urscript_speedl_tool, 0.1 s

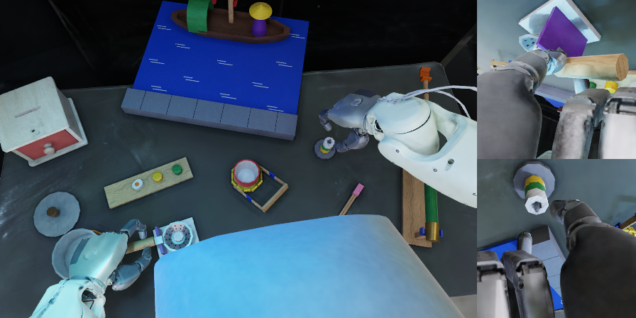R 222 704 330, 0 100 0, 29 0 -96, 34, tips -44 -74 199, -40 -115 198, -20 -77 98, -1 -80 91, 17 -86 81. L -196 721 89, 37 90 23, -41 -6 91, 16, tips -43 85 193, -42 110 193, -20 75 101, 0 78 94, 18 84 83. Camera 791, 0 93 36, 100 0 0

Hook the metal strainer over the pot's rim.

speedl(in_tool([0.000, 0.000, 0.000, 0.00, 0.00, 0.00]), a=5) # right
rq_move(157) # right
set_thumb([0.000, 0.000, 0.000]) # right
set_index([0.000, 0.000, 0.000]) # right
set_middle([0.000, 0.000, 0.000]) # right
set_ring([0.000, 0.000, 0.000]) # right
set_little([0.000, 0.000, 0.000]) # right
speedl(in_tool([-0.045, 0.018, -0.074, -0.03, -0.01, 0.01]), a=5) # left
rq_move(255) # left
set_thumb([0.000, 0.000, 0.000]) # left
set_index([0.000, 0.000, 0.000]) # left
set_middle([0.000, 0.000, 0.000]) # left
set_ring([0.000, 0.000, 0.000]) # left
set_little([0.000, 0.000, 0.000]) # left
